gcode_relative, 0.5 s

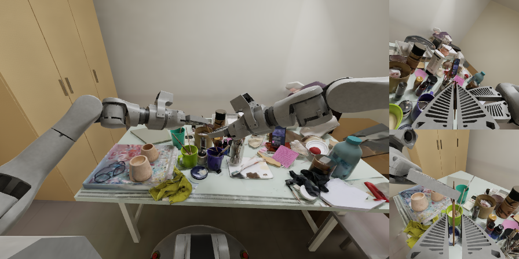R 305 -53 258, 57 58 -58, 71 -70 0, 29. L 339 -18 292, 41 -85 -32, -63 -52 58, 3. Base. Camera -237 25 593, 86 0 -50, 0 -100 -1

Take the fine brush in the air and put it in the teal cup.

T1 G91 G1 X-11.1 Y-35.1 Z11.9 A-2.9 B-0.5 C3.1 S30.4
T2 G91 G1 X29.2 Y21.2 Z8.5 A4.5 B-1.5 C3.3 S0.0
